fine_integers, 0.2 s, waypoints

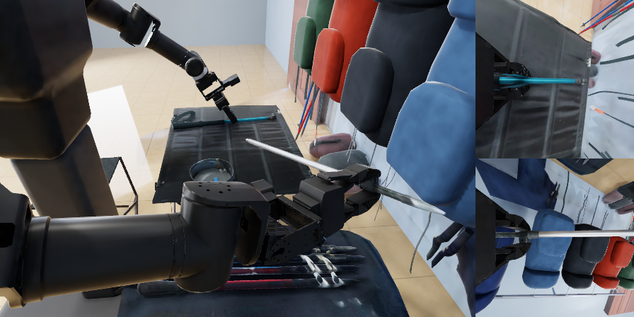R 654 -286 310, 91 41 0, -12 25 96, 29. L 469 575 20, 50 7 -86, 13 -99 0, 17. Camera 384 -659 627, 7 83 -56, 100 -8 0
65394,-28589,31032,7303,15712,13134,2941,46938,57532,2007,-29928,-2006,-8192,1691

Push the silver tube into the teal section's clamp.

65393,-28593,31028,7295,15709,13133,0,46728,57583,3206,-29938,-2021,-8120,0
